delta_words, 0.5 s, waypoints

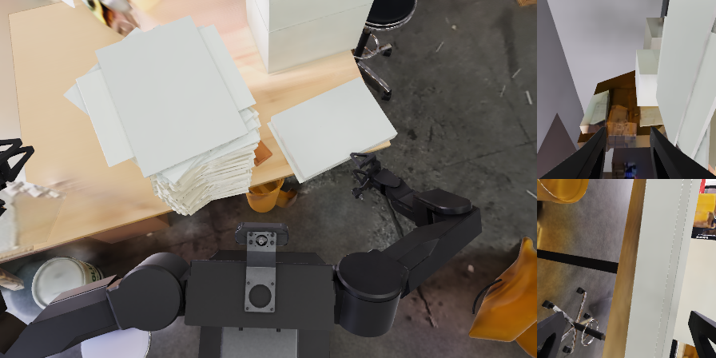R 309 1215 437, -63 42 65, -29 -91 31, 96. L -487 658 271, 85 0 53, 0 100 0, 34. Camera 1223, 0 95 30, 100 0 0

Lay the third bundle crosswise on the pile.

R left 4 down 19 away 25 tipaway 1 tipright 1 open 1 L right 0 tipaway 0 open 1
